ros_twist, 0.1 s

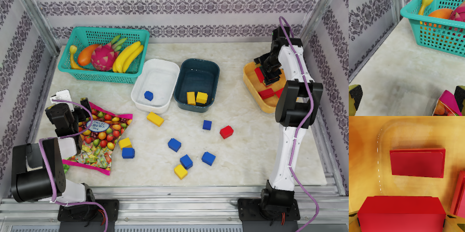R 527 -353 77, 29 6 -95, -88 -37 -29, 63. L 368 409 108, 88 32 -36, 32 -95 -4, 93. Camera -167 2 953, 49 1 -87, 0 -100 -1

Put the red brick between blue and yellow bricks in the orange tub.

right_twist: {linear: {x: -0.002, y: 0.029, z: -0.029}, angular: {x: -0.01, y: 0.06, z: 0.06}}
right_gripper: {position: 0.022}
left_twist: {linear: {x: 0.000, y: 0.000, z: 0.000}, angular: {x: 0.00, y: 0.00, z: 0.00}}
left_gripper: {position: 0.093}
